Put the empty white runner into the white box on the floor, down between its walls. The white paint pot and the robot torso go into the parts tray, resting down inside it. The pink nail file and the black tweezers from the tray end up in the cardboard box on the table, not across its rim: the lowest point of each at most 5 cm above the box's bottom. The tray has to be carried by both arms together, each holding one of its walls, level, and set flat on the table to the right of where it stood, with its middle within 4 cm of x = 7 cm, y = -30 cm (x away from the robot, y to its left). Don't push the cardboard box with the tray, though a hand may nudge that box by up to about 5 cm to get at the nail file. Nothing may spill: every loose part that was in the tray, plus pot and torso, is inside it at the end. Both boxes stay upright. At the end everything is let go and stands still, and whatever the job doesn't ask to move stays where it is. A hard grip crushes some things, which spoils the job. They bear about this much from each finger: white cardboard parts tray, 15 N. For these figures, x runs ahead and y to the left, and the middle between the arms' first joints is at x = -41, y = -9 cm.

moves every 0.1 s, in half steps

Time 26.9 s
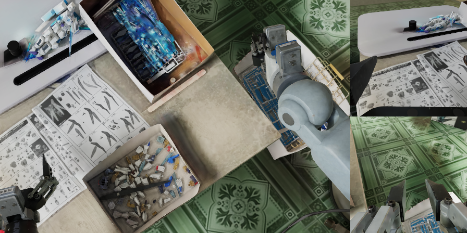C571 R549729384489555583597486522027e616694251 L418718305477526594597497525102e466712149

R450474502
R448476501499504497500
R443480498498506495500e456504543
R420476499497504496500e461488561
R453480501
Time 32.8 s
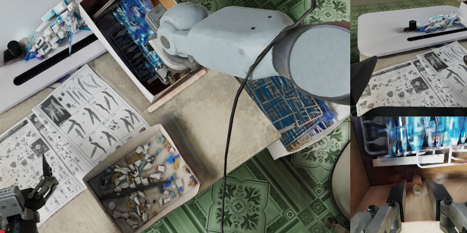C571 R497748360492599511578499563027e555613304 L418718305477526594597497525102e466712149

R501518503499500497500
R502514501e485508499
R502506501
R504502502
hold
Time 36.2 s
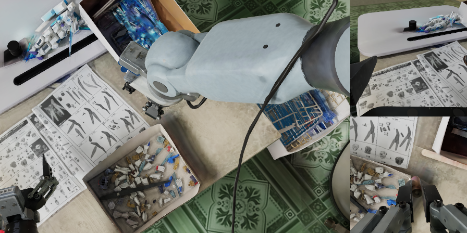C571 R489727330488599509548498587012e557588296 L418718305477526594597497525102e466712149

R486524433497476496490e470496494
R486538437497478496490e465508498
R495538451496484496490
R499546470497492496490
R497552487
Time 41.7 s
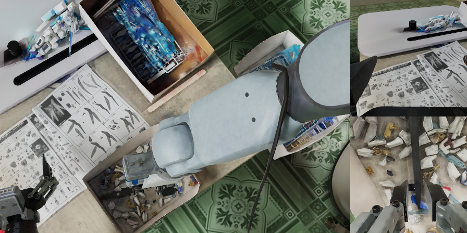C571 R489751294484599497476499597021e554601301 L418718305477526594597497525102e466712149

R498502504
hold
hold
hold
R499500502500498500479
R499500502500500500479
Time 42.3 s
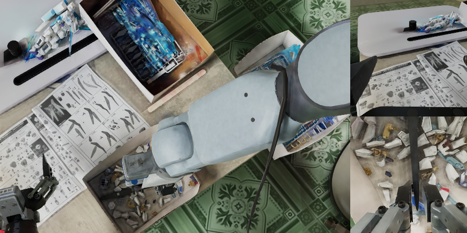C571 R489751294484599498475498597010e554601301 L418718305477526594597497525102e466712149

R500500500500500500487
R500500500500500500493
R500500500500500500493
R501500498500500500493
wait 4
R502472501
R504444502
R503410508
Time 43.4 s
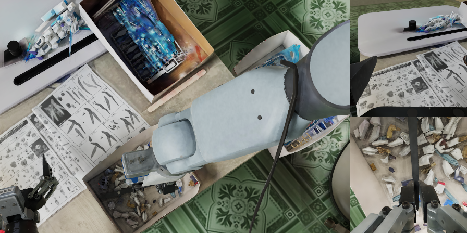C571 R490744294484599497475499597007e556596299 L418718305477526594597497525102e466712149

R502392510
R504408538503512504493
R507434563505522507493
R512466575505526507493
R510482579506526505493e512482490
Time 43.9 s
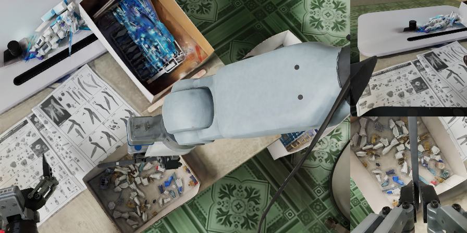C571 R492728306480598502490496599007e567585295 L418718305477526594597497525102e466712149

R511490577504526504493e498484490
R510490579507524504493
R511492581506524505493
R511492577506524505493
R511494577506526505493e501498498
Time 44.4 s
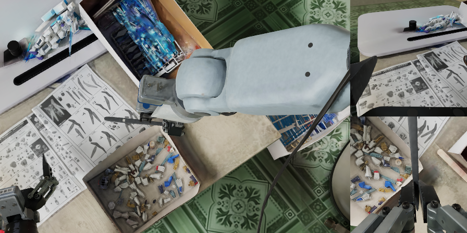C571 R494726324478597511512491599007e569585294 L418718305477526594597497525102e466712149

R510492574505526507493e495496497
R512490580506524505493
R512490580506524505493
R512492580506526505493
R512494575504524504493
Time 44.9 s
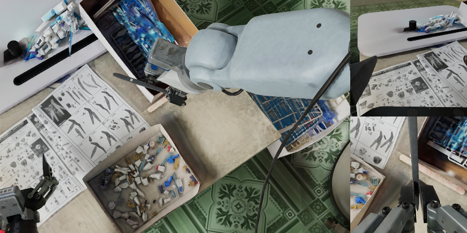C571 R497724343477595520534488593007e569586295 L418718305477526594597497525102e466712149

R511492577506524505493
R512492580506526505493e493508505
R510492574506524505493e488508505
R511494577506522505493
R511496577504524504493
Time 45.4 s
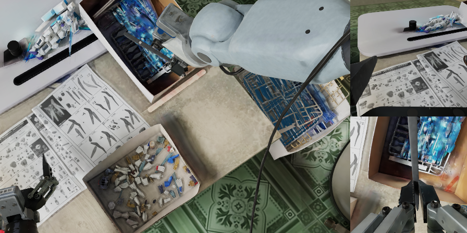C571 R500723361478593530554487583007e568589297 L418718305477526594597497525102e466712149

R512496580504524504493
R505494549504514504493
R503502548505516503493
R506510561504522504493e477524511
R507512566505522503493
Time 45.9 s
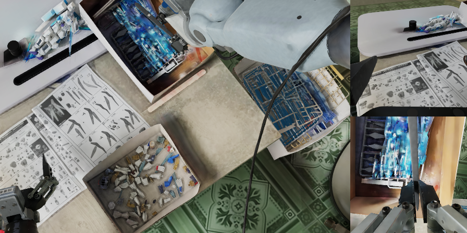C571 R502724376481591537568486572007e565595300 L418718305477526594597497525102e466712149

R507524566508524497493
R503538562507528495493
R498536544504522496493
R498540535504514497493
R502546528503508499493
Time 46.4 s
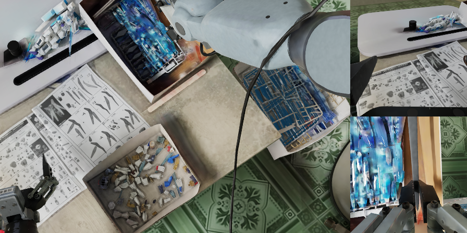C571 R503733388491590543580480557007e557606303 L418718305477526594597497525102e466712149

R502548519503506499493
R500538518503506499493e497544510
R498522513e503534508
R499518506
R504518506
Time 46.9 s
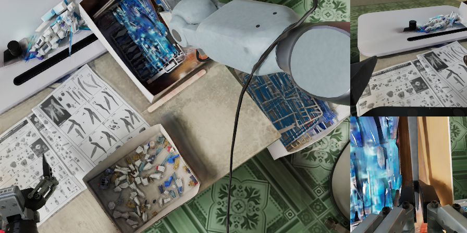C571 R504742390493589544581479555007e556614305 L418718305477526594597497525102e466712149

R503518504
R500516504
R497512505
R498514504
R499514502
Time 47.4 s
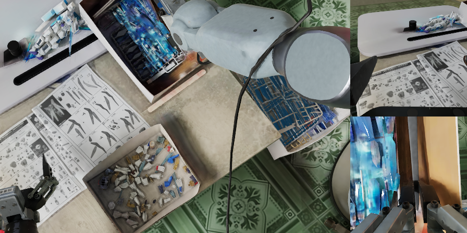C571 R504746391493589544581479554007e555618305 L418718305477526594597497525102e466712149

R499510502
R497504501
Re506506501
Re508506502
hold
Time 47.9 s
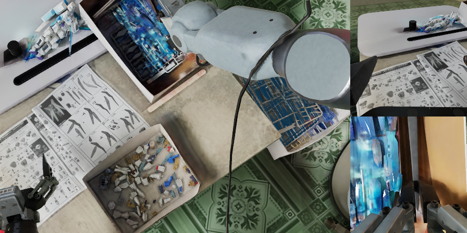C571 R504747391493589544581479555007e555619305 L418718305477526594597497525102e466712149

hold
hold
hold
hold
hold
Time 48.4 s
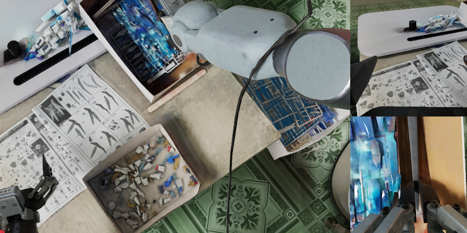C571 R504747391493589544581479555007e556619305 L418718305477526594597497525102e466712149

hold
hold
R502500501500500500520
R502500501500500500520
R500500500500500500517
R498500499500500500505
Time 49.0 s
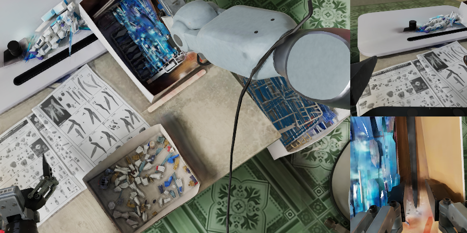C571 R504747391493589545581479554026e556618305 L418718305477526594597497525102e466712149

hold
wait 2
R501472494
R501442489
R501404485
R503390477
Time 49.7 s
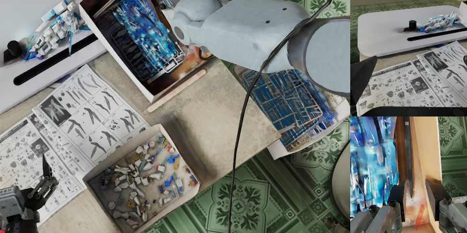C571 R505734389494589545581479554026e560609304 L418718305477526594597497525102e466712149

R500416455498498504500e553432484
R500450437497498505500e554450485
R501472425496496507500
R496482454497496505500
R499496453497498505500
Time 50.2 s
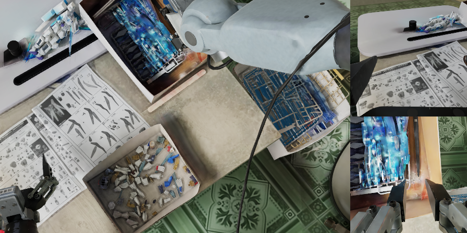C571 R505723376489589543581483556026e571598301 L418718305477526594597497525102e466712149

R500502437497498505500
R501504420496496507500
R501502445497498505500
R504510446497498505500
R500514437498496508500
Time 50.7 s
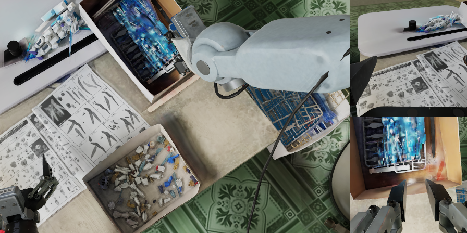C571 R505725362483589542581489558026e578596299 L418718305477526594597497525102e466712149

R502520423496496507500
R502512447
R497534474497496505500e521530508
R493556492498496508500e518554518
R497576487495498511500
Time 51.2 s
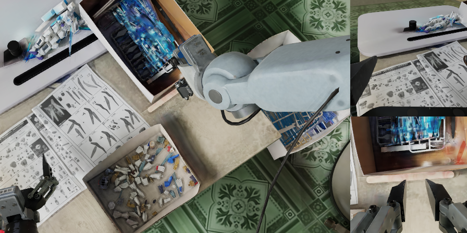C571 R504734352476589539579495561026e583601300 L418718305477526594597497525102e466712149

R487568505496498507500
R488560519
R485542522501500503500
R486532520e490536511
R487526518e489532508
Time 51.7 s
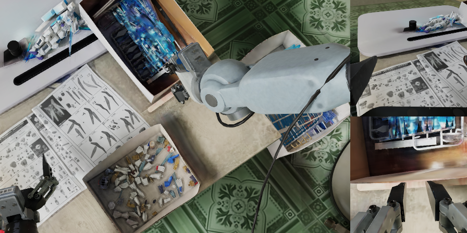C571 R501747356473589538579498561026e580612304 L418718305477526594597497525102e466712149

R485522517
R488516514
R489512513
R493506510
R493508505
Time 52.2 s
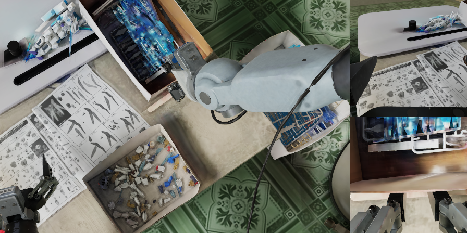C571 R499750358473589538579498561026e577616305 L418718305477526594597497525102e466712149

R496510504
R495512502
R497514501
R496508500
hold
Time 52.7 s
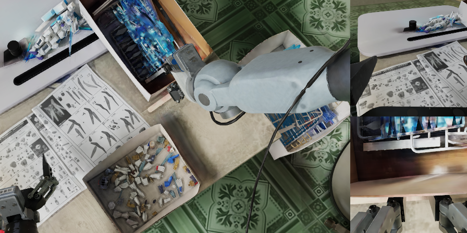C571 R499753359473589538580498561026e576617305 L418718305477526594597497525102e466712149

hold
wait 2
R509502487500498500507
R522502473500498500507
R535502466498500499505
R537502465
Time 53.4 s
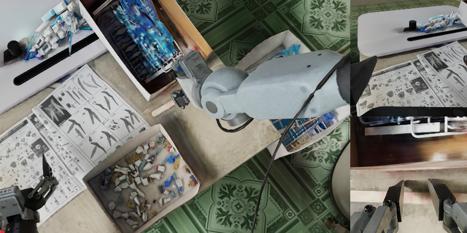C571 R502753354472588538579498561032e579616305 L418718305477526594597497525102e466712149

R537502467
R537502467e542500492
R524502478e529504495
R510502489
R500484500
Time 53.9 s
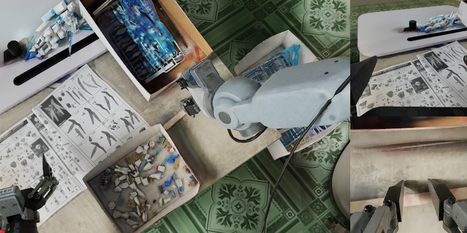C571 R507753350473589537579498562032e585615304 L418718305477526594597497525102e466712149

R498464508
R499466511499490497500
R501482507499478493500
R510496507499470488500
R507496508502466487500e496490498
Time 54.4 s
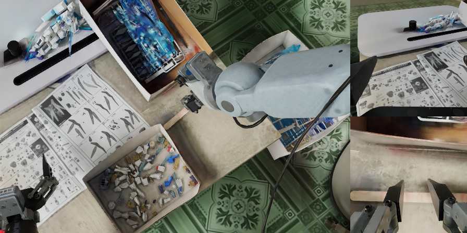C571 R507749350472591531566495575032e584611303 L418718305477526594597497525102e466712149

R509494509502466487500e498492499
R508496506499468488500
R511496510499468488500
R509496509499466488500
R511498510500468487500
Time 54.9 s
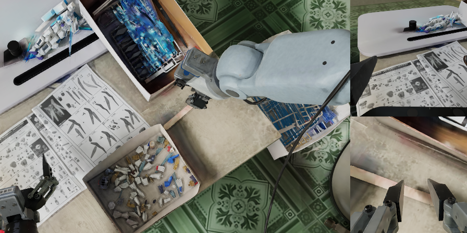C571 R509749349474594521538490592032e580608303 L418718305477526594597497525102e466712149

R511498510500468487500
R511496510499466488500
R512496512501466489500
R510496512502466487500
R510498507500466487500
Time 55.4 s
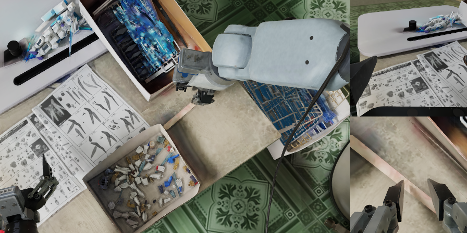C571 R511749349479597512505489599032e572606303 L418718305477526594597497525102e466712149

R507496508499468488500
R510496512499468488500e477502502
R508498511502466487500e478502500
R505500507501466489500
R506500501499466488500
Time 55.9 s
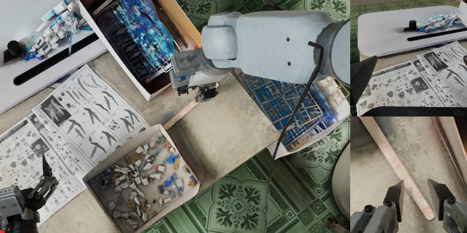C571 R513749350487599505472491596032e564606303 L418718305477526594597497525102e466712149

R513500506500468487500
R511502505500466487500
R511502505499466488500
R509502504499470488500e489512504
R508500506498474490500e496514503
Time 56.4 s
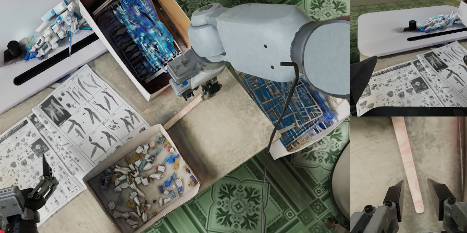C571 R516750350498600502444497583032e558607303 L418718305477526594597497525102e466712149

R499500502498484495500
R502498505502490496500
R502500501501494498500
R504500502
R502504501e513512504
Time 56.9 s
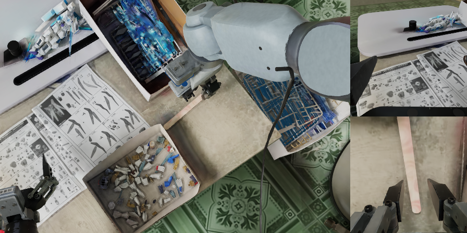C571 R516750351500600502438499579032e556608303 L418718305477526594597497525102e466712149

R502510501e515518505
R500512500
R502512501
R501512503
R501512503
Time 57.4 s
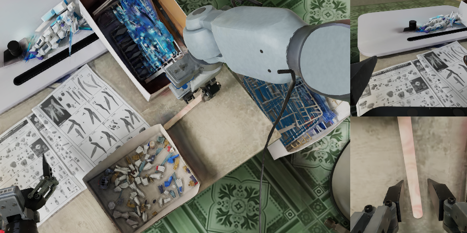C571 R516753351500600502438499579032e558611304 L418718305477526594597497525102e466712149

R499506502
Re510508503
Re510506503
hold
hold
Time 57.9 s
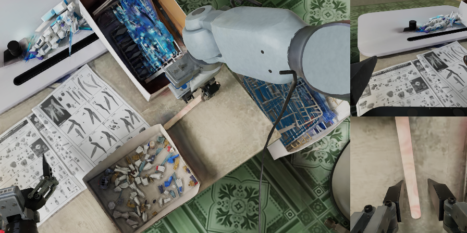C571 R516753351500600502438499579032e559612305 L418718305477526594597497525102e466712149

hold
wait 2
R501502498499500502467
R501502498499500502467
R502502501500500500478
R502502501500500500487
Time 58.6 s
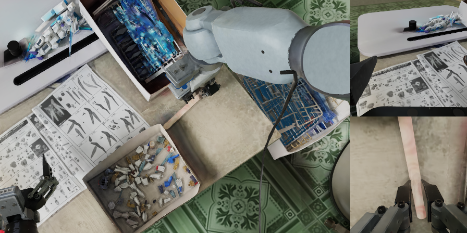C571 R516753351500600502438499579014e559611304 L418718305477526594597497525102e466712149

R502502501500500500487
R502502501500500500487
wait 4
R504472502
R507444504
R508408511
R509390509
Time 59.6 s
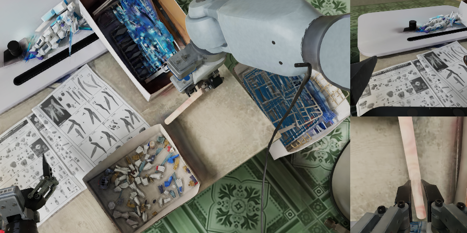C571 R517741351500600501438499578010e562605303 L418718305477526594597497525102e466712149

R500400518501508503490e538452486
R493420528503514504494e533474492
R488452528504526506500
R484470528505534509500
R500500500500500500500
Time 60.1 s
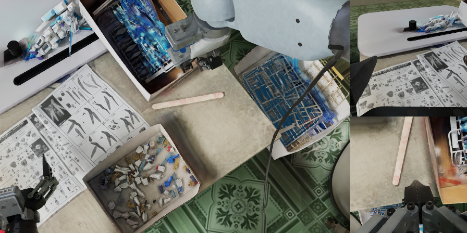C571 R516727356497600503451496587000e568599301 L418718305477526594597497525102e466712149

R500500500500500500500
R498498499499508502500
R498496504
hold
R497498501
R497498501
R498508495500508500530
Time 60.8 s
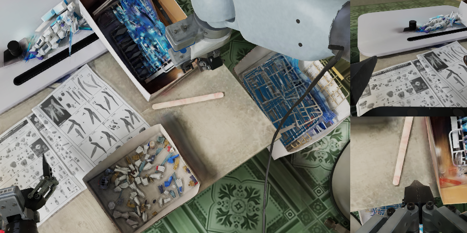C571 R516728356497600503454496589003e568599301 L418718305477526594597497525102e466712149

R499520488499516497530
R502536479497524496524
R500546473497528496507
R499552470496530498500
R500556473496530498500
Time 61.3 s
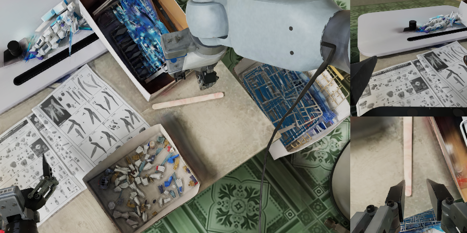C571 R516738351500600502477498597029e568604303 L418718305477526594597497525102e466712149

R502554483498516499500
R500548491
R499538497
R498528499e477510502
R496522498e473504500
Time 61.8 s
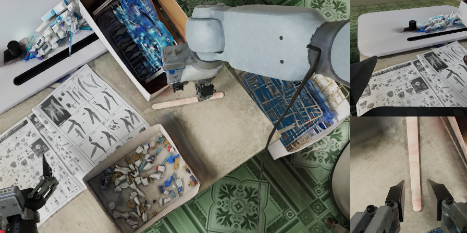C571 R515748349500600501481499598029e566610304 L418718305477526594597497525102e466712149

R503518504
R503518504
R502514501
R500512500
R499512502
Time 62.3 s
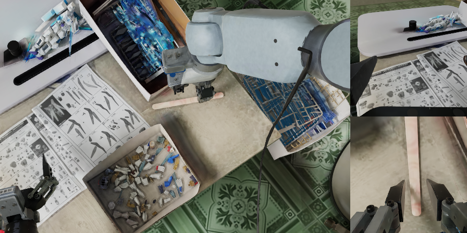C571 R516751349500600502481498598029e564611305 L418718305477526594597497525102e466712149

R498516499e480506499
R498512499e480502499
R502506501
R503502504
hold
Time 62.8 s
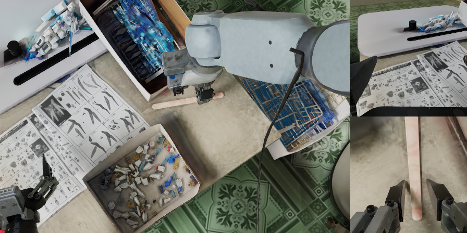C571 R516753349500600502481498598029e562612305 L418718305477526594597497525102e466712149

hold
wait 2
R500502500498500499471
R500502500498500499471
R500502500501500498481
R501502498500500500488
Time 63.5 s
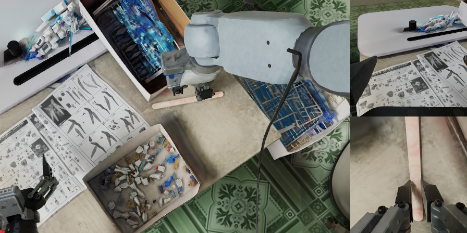C571 R516753349501600501481499598013e561612305 L418718305477526594597497525102e466712149

R501502498500500500488
R501500498500500500488
hold
hold
hold
R507474495
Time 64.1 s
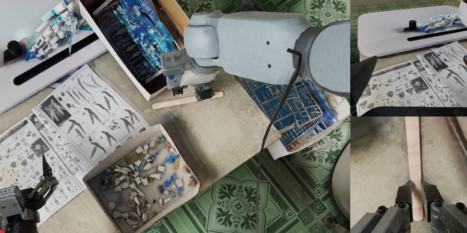C571 R516753349501600502481499598013e562611304 L418718305477526594597497525102e466712149

R514448489
R521414488
R526396484
R515400496501506503490
R506412510503510504490
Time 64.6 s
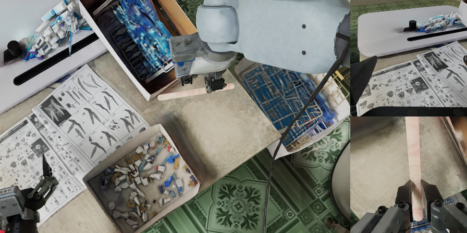C571 R520732347500600502484498599013e569596300 L418718305477526594597497525102e466712149

R493444523504522506490
R482466536506532510490
R476480548506534510490e487494498
R472486553506536510490e473496500
R473486560510534507490
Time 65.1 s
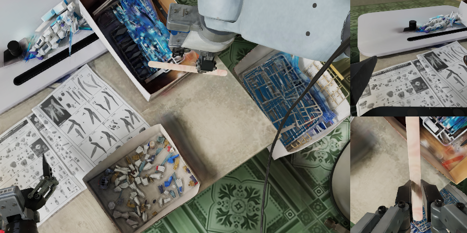C571 R514725357493599508513493599013e569594299 L418718305477526594597497525102e466712149

R474486556509534509490
R470488552508534511490
R471488555508536511490e472504502
R471488555506536510490e462500501
R473484560509534509490
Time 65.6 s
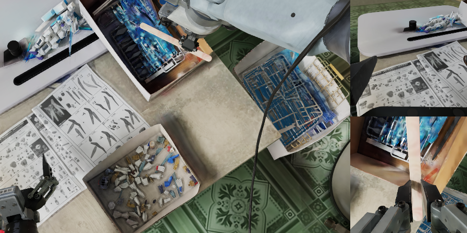C571 R507722371489598518545489588013e564596300 L418718305477526594597497525102e466712149

R473488563509534509490
R472494557506534510490e466516506
R474504552508534511490e461514503
R485510553510534507490
R498534544512534499490
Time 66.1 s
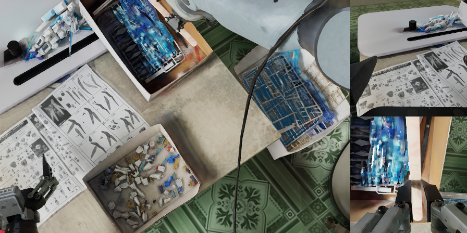C571 R502723384489595530572487568013e558602302 L418718305477526594597497525102e466712149

R497548538514532494490
R496558522510522494490
R499554515506512496490
R504546515504508500490
R501536512504508500490
